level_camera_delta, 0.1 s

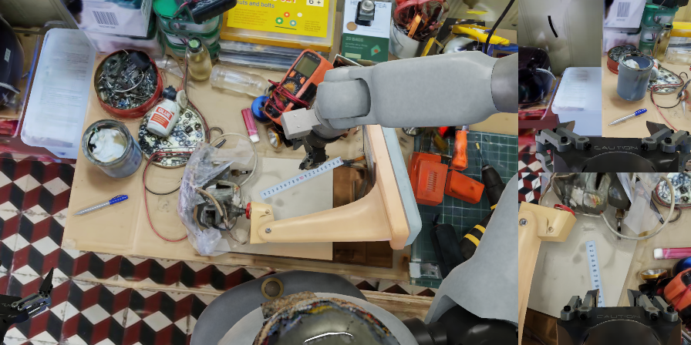R 84 1125 290, -19 98 -8, -26 3 97, 42. L -439 1057 64, 12 58 81, 99 -3 -13, 101. Camera 1234, 0 97 22, 100 0 0

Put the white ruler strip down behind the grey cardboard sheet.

R502511486502494496499
